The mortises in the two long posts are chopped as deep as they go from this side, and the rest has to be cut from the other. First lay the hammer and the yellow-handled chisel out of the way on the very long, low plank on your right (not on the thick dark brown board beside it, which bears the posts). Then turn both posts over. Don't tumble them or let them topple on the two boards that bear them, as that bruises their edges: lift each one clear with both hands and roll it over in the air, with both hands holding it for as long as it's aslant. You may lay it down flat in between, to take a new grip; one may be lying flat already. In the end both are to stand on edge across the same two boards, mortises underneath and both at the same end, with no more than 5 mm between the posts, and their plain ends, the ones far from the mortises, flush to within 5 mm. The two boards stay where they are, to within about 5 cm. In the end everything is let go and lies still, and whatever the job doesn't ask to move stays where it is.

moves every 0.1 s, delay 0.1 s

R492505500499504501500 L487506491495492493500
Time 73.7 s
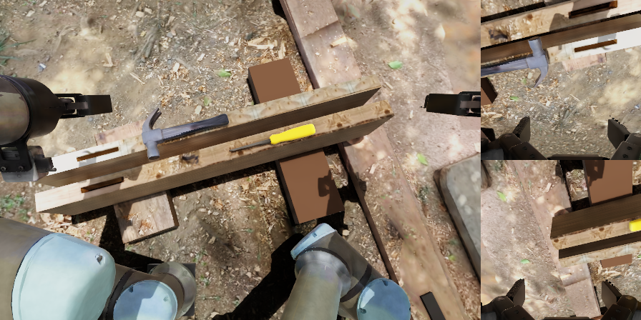C575 R588609306501588548400501500087 L430611303496589546400499494087

R484510500497509502500 L474512483490483486500
R473515500495514504494 L461517475486475480500
R470517500494517505494 L461518475485474479500
R466520501494518505491 L459519473484473478494
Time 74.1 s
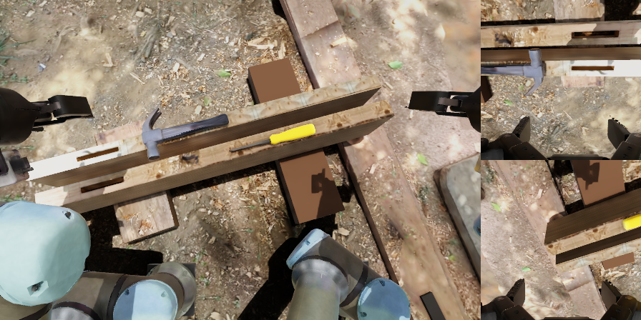C575 R582613306504590544401499512084 L421615296504594535405514472087

R465521501494519505500 L459519474484474477494
R464521501494519505494 L459519474484474477493
R464521500493520505500 L459519474485474478500
R464521500493519505494 L459518474484473478500
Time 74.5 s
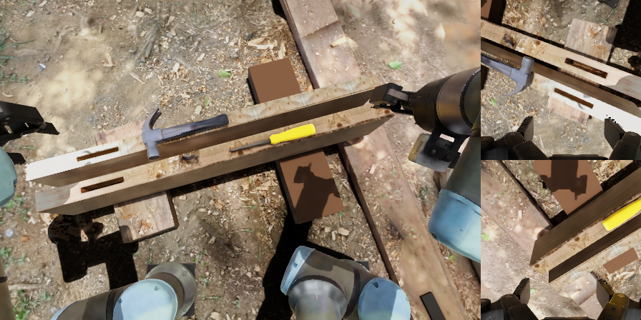C575 R570620306508593536407494536077 L406622286522595520427530439080

R464521500493519505500 L459518474484473478500
R464520501494519505493 L459518475484473478500
R464520501494520505500 L459518474485473478500
R464520501494519505493 L459519475485473478494
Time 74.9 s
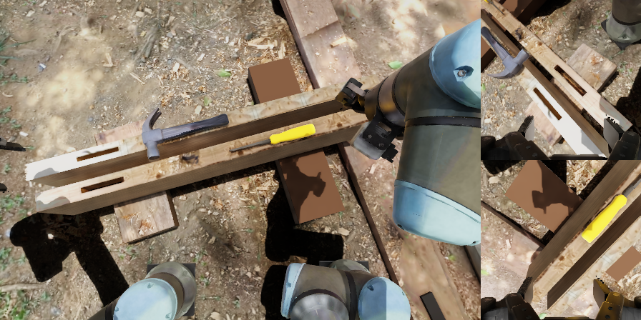C575 R557628306509596525419493558070 L392629277543589513461531413080

R464520500493519505500 L459521475485474477494
R464520500493519505493 L461527476485475476492
R464519500494520505500 L461532476485476475500
R464520500494519505493 L466545479487478473500
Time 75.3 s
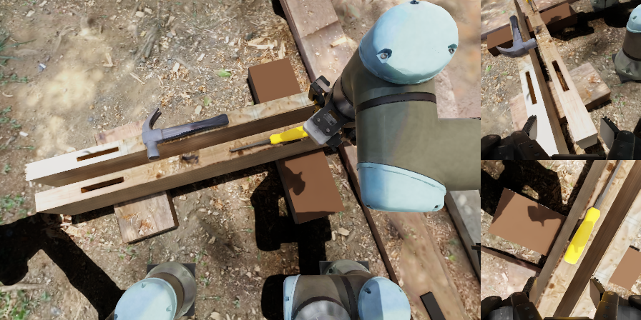C575 R544636306508599515436494577063 L378637267564576515500519402072

R463520500494519506500 L468554481489480471500
R464520501493519506493 L479565487494486472500
R465518501494519505500 L485569491497490474500
R470516501495516504494 L496559496501496481500
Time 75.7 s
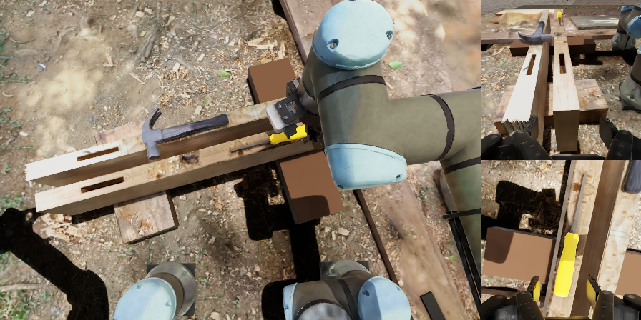C575 R531643306504600505457497590056 L367657261582552523526503403071

R473514500496513503500 L499547498502498485500
R485508500497507502500 L501524500502500493500
R493503500499503501500 L500511500500500497500
hold
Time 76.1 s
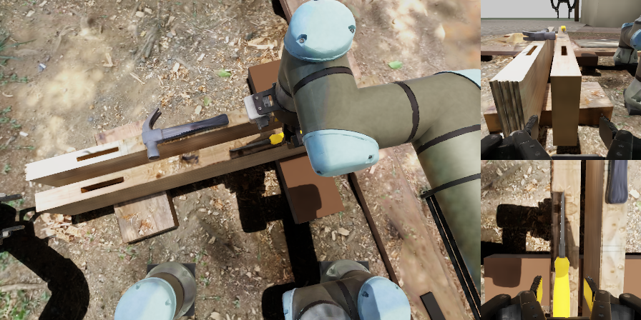C575 R523648306501600500470501595052 L367672260589537527528500404071

hold
hold
hold
R500510500
R500522500
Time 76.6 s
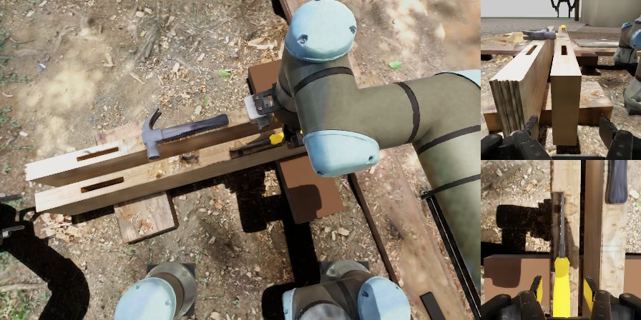C575 R522648306501600500470500595052 L367672260589537526528500404071

R499530500
R499529500
R499525500
R500523499
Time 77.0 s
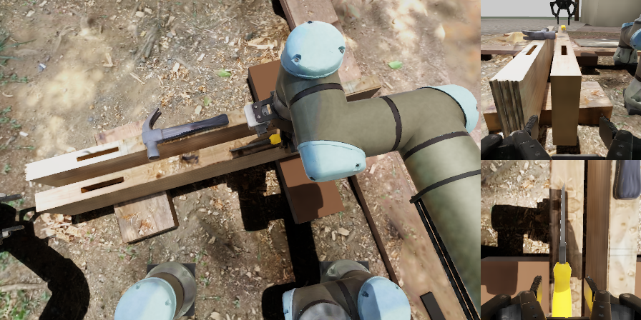C575 R522657306501600500471500596052 L367672260589537526528500404071

R500514500500501500460
R500506500500501500460
R500499500500501500460
R500499500499500500466
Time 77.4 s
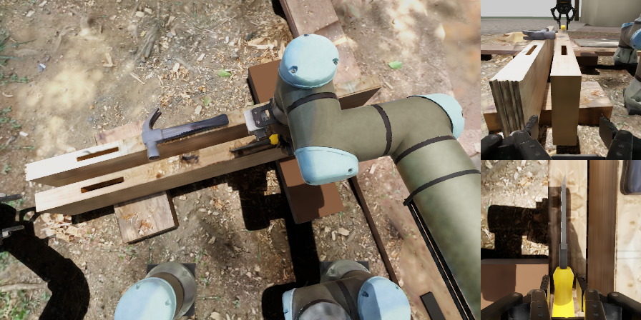C575 R522662306501600500471500596029 L367672260589537526528500404071

R500499500500500500475
R499499501500500500475
R500489500500500500475
R500477500
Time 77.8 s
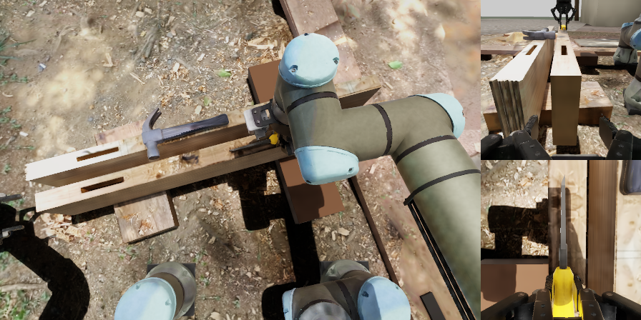C575 R522661306501600500471500596025 L367672260589537526528500404071

R500469500
R500469501
R500481500
R500491500
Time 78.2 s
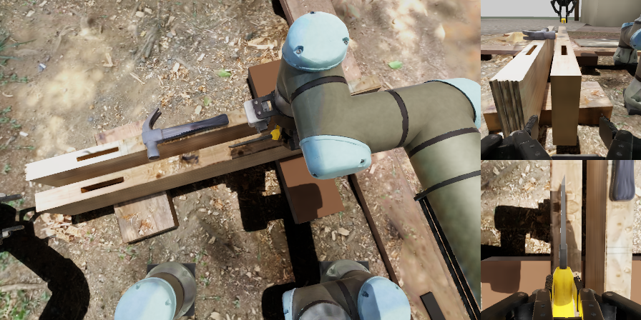C575 R522651306501600500471501596025 L367672260589537526528500404071

hold
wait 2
R512492496500497500490
R523484491500495500490
R545483483500484501490
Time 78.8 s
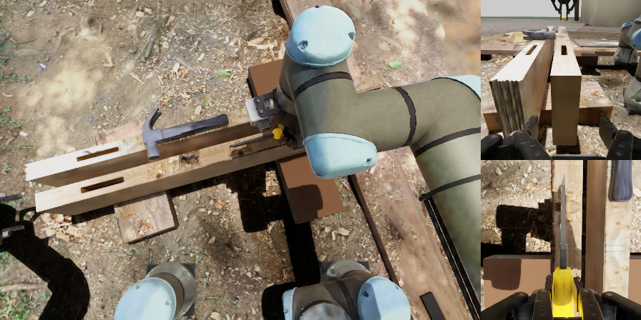C575 R525649305501600500470501595025 L367672260589537526528500404071

R558489478500476500490
R568498475500467500490
R567502475500465500490
R568506475500463500490
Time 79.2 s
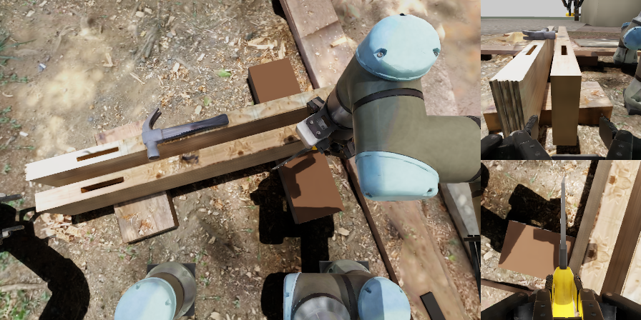C575 R545645298500600500442500581025 L367672260589537526528500404071

R568505474500462500490
R567506474500462500490
R567505474500463500490
R567508475500463500490
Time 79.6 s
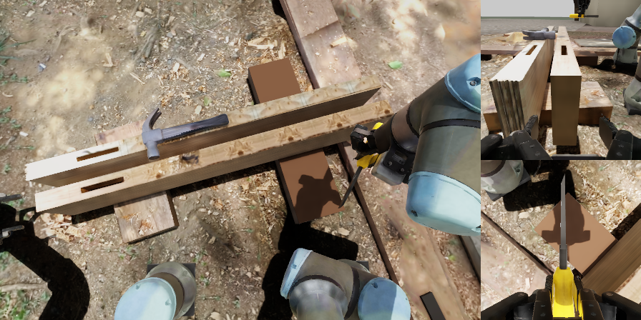C575 R570647289500600500411500545025 L367672260589537526528500404071

R568510475500463500490
R565520475500464500490
R563529476500466500490
R552545480500471500490
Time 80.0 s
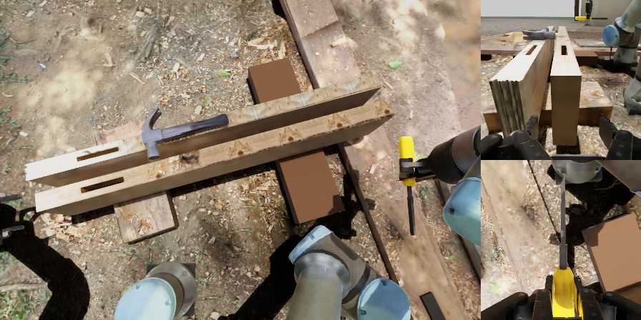C575 R594652280500600500400500501025 L367672260589537526528500404071

R544555484500475500490
R528566490499484501490
R519570493500490501490
R507573497500496500490
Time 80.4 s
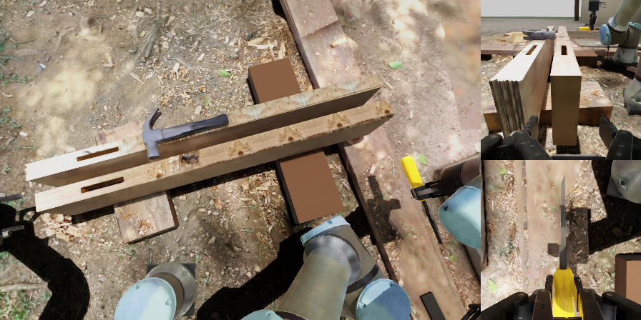C575 R609672275500600500404500473025 L367672260589537526528500404071

R503573498
R500560500
R499548499
R500529500
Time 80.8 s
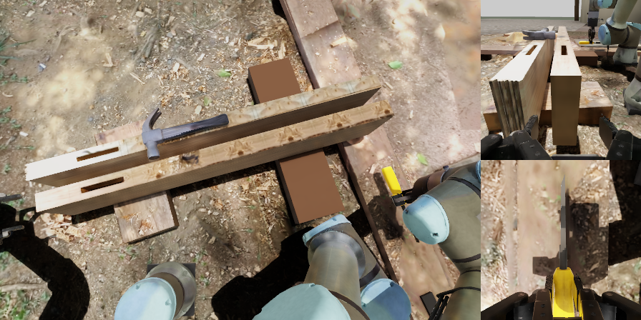C575 R610696274500600501405501470025 L367672260589537526528500404071

R499521499
R500509500499500500516
R500505499499500501516
R500501500500500500516
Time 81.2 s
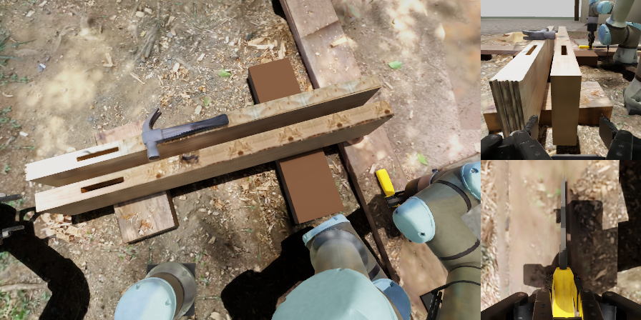C575 R610703274500600500405500470028 L367672260589537526528500404071

R500501500500500500510
hold
hold
hold
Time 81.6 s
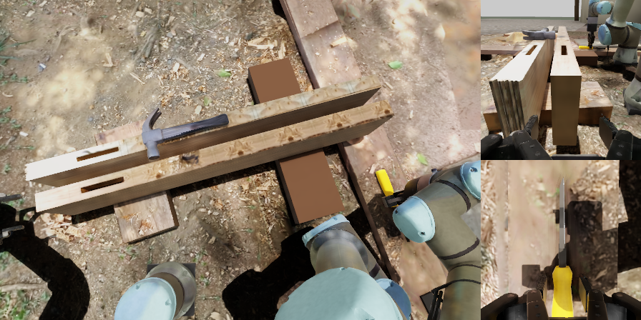C575 R610704274500600500405500470041 L367672260589537526528500404071

hold
R500486500
R500473500
R496450501500504500500
R490439502500508500500
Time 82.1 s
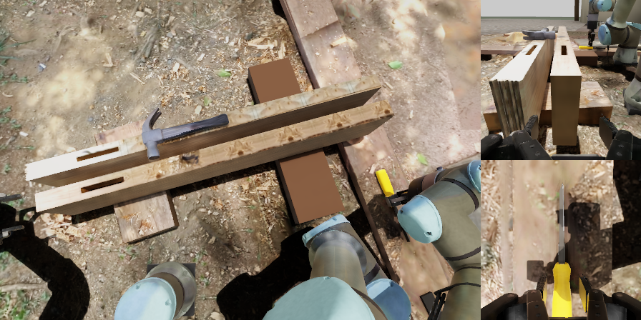C575 R610697274500600500404500471041 L367672260589537526528500404071

R484428504500513500500
R480429505500515500500
R474430506500517500500
R470433507500517500500
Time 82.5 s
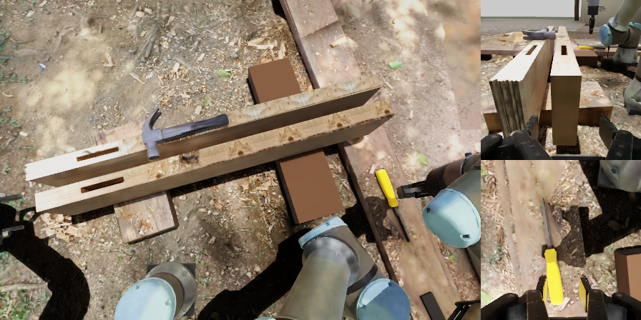C575 R604672275500600500401500486041 L367672260589537526528500404071

R460439509500518500500
R454444510500520500500
R443455512501521499500
R438462513501521500500
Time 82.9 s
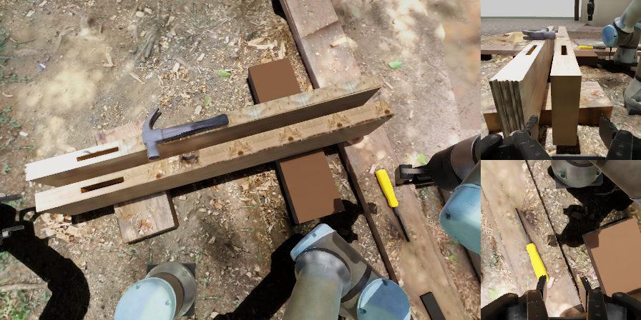C575 R590651278500600500400500510041 L367672260589537526528500404071

R431476515500520500500
R430483516500520500500
R427494516499520500500
R428497516500519500500
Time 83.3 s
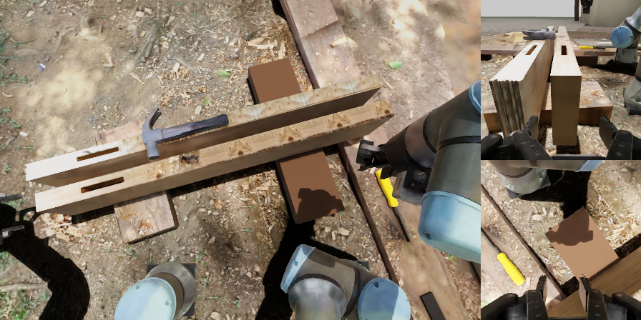C575 R565642283500600500406500535041 L367672260589537526528500404071

R427502516500518500505
R427502516500518500505
R427502516500518500506
R427502516500519500500
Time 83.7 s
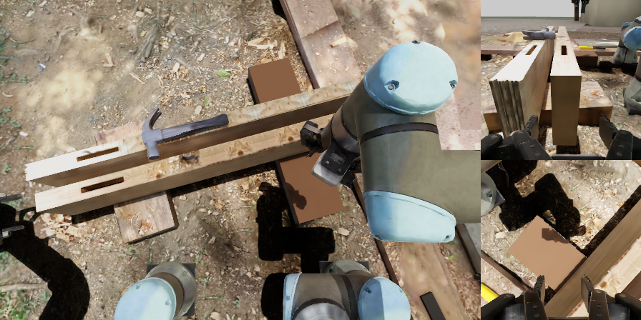C575 R539642289500600500417500556046 L367672260589537526528500404071

R426502516500518500500
R426502516500518500500
R427502516500518500500
R426503515500518500500
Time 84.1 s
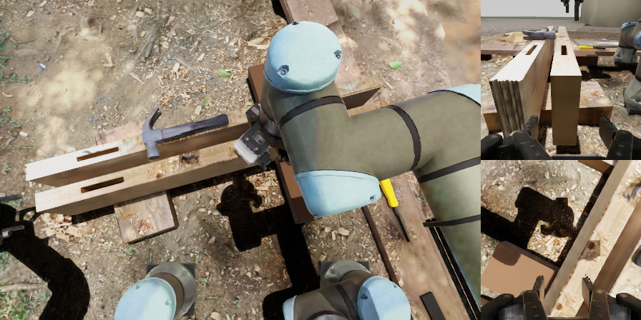C575 R512642294500600500432500574047 L367672260589537526528500404071

R426503515500518500500
R426503515500518500500
R427502516500519500500
R427503516500518500500
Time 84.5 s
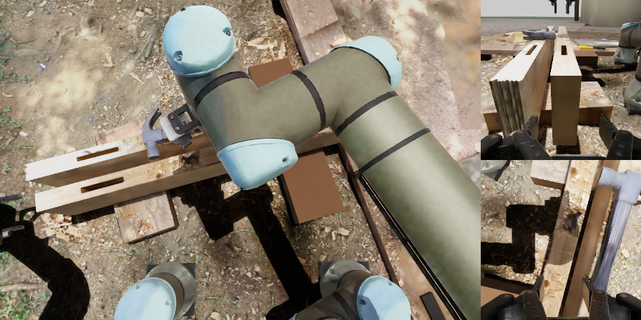C575 R485643300500600500451500587047 L367672260589537526528500404071

R428505515500516500505
R431507514500514500505
R443509511500510500505
R453511509499506500500
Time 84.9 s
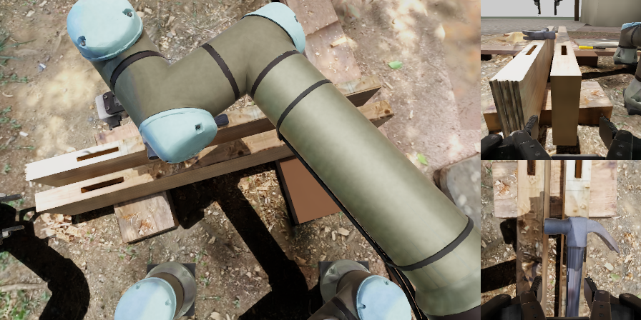C575 R460644305500600500469500595052 L367672260589537526528500404071

R475509504
R489504502
hold
hold
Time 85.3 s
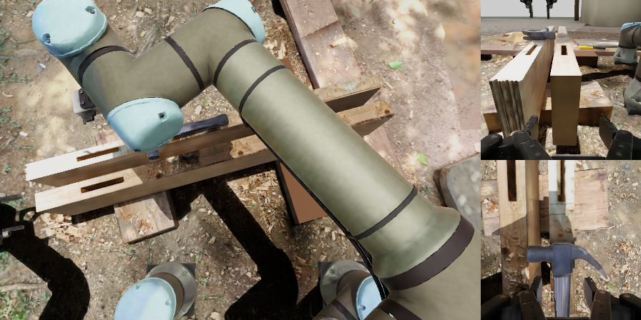C575 R451647306500600500473501596052 L367672260589537526528500404071

hold
R499512500
R499524500501499500500
R499533500
R499533499
R500529499
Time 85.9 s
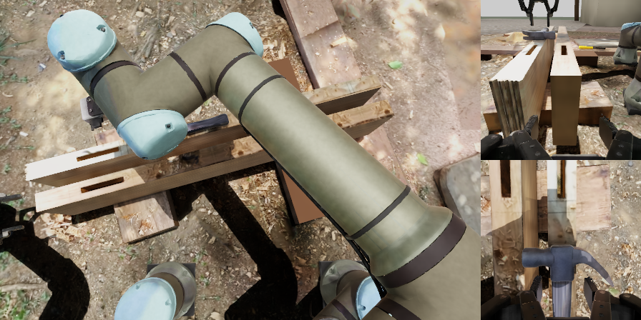C575 R451654307500600501472499596052 L367672260589537526528500404071

R500526499
R500515500500500500460
R500507500500500500460
R500501500500500500460
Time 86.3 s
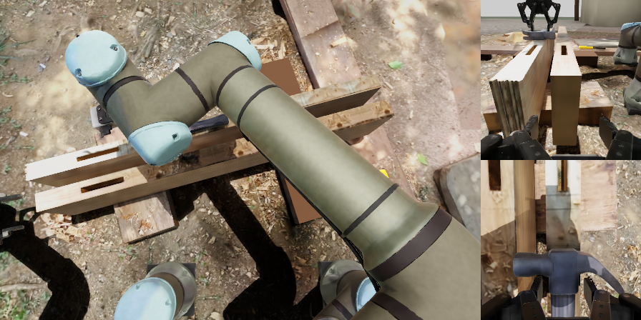C575 R451662306500600501472499596043 L367672260589537526528500404071

R500500500500500500466
R500500500500500500466
R500499500500500500466
R500488500
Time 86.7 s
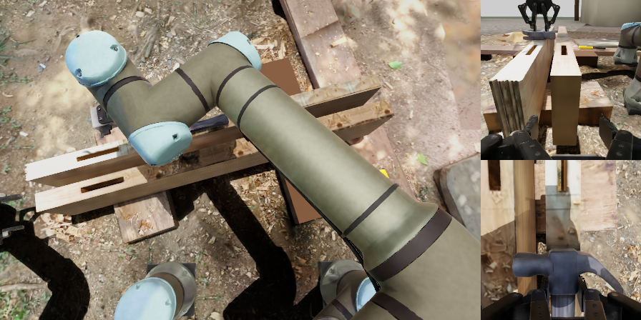C575 R451662306500600501472499596034 L367672260589537526528500404071

R500478500
R500468500
R500468500
R500478500
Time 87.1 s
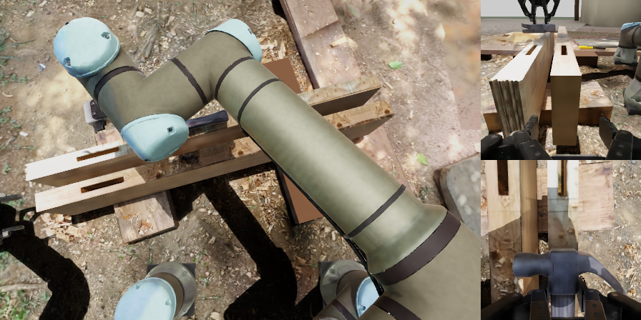C575 R451655306500600500472500596034 L367672260589537526528500404071

R499490501
hold
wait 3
R510491506500499500490
R521483512500497500490
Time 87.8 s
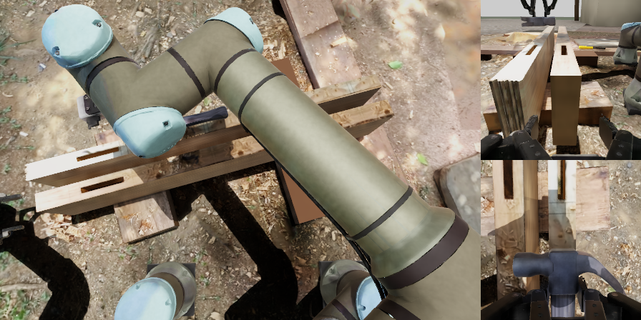C575 R451651307500600500472500596034 L367672260589537526528500404071

R542480523500491500490
R554485529500485500490
R564494535500480500490
R564500535500478499490
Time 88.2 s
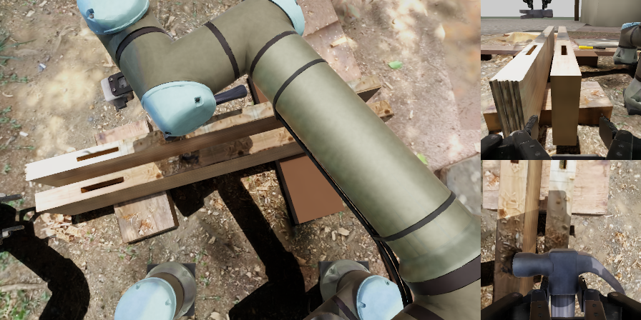C575 R466645315500600500460500591034 L367672260589537526528500404071

R565503535500477500490
R565503535500476500490
R565503535500476500490
R564503536500477500490
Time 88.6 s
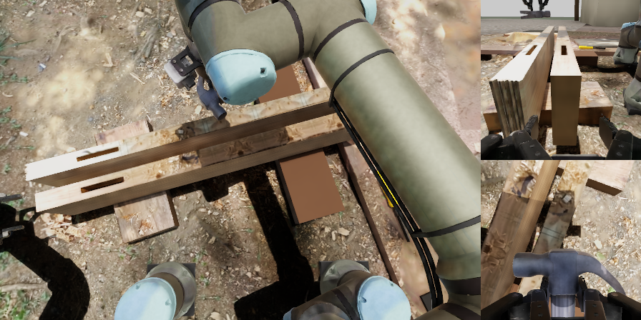C575 R489646328500600500435500576034 L367672260589537526528500404071

R565503536500477500490
R565503536500477500490
R564503535500476500490
R564504535500477499490
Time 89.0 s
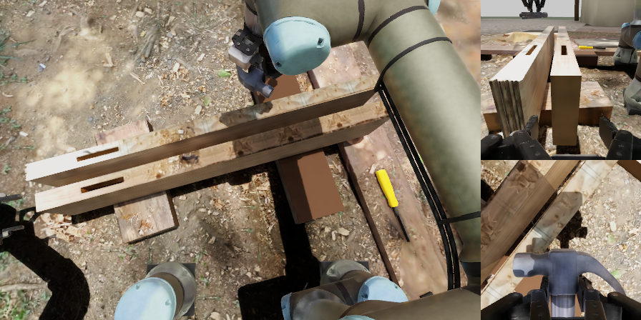C575 R512647342500600500415500553034 L367672260589537526528500404071

R565504536500477499490
R565504536500477500490
R565504536500476500490
R564504536500476500490
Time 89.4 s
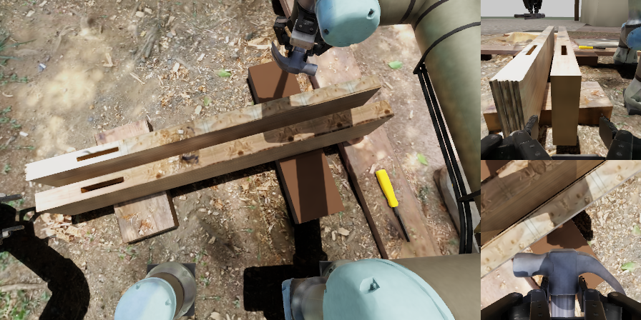C575 R535648355500600500404500526034 L367672260589537526528500404071

R564506536500477500490
R565508536500477500490
R562518534500478500490
R559526533500478500490
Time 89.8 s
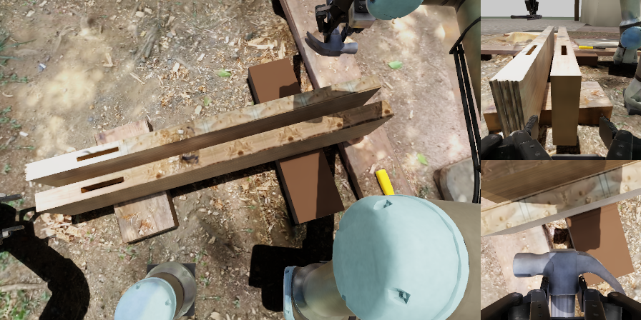C575 R558650368500600501400500497034 L367672260589537526528500404071

R550542528500482500490
R543552524500484500490
R528565515500490500490
R520571510499493500490
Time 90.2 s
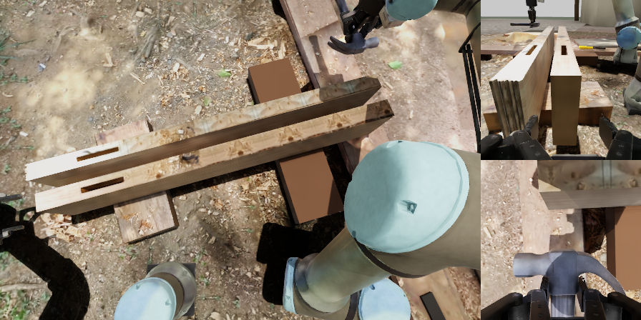C575 R576665379500600501403500475034 L367672260589537526528500404071

R508574504
R504573502
R500560499
R500547499
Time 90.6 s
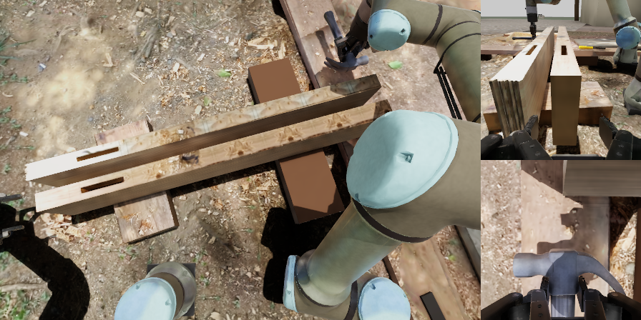C575 R579690381500600501404500470034 L367672260589537526528500404071

R500530499
R500522499
R500511499500500500515
R500506499500500500516
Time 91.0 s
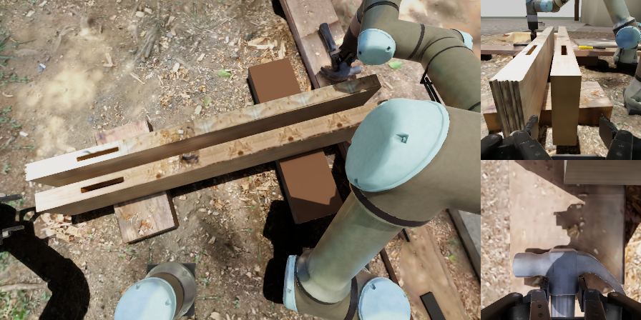C575 R579701381500600501404500471034 L367672260589537526528500404071

R500502499500500500515
R500502499500500500511
R500502499
hold
